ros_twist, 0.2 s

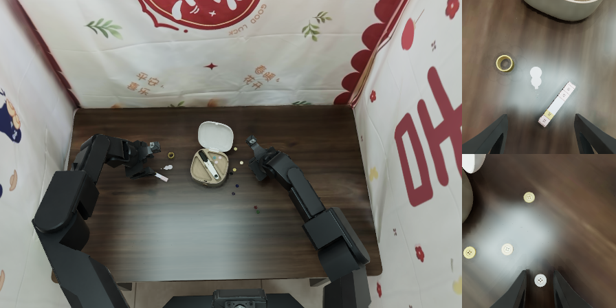R 572 -77 15, 43 36 -83, 65 -76 1, 24. L 547 260 58, 9 -50 -86, -98 -18 0, 59. Camera 56 24 1254, 40 -2 -91, -2 -100 1

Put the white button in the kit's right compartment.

right_twist: {linear: {x: 0.000, y: 0.002, z: -0.015}, angular: {x: 0.00, y: 0.00, z: 0.00}}
right_gripper: {position: 0.024}
left_twist: {linear: {x: 0.000, y: 0.000, z: 0.000}, angular: {x: 0.00, y: 0.00, z: 0.00}}
left_gripper: {position: 0.060}
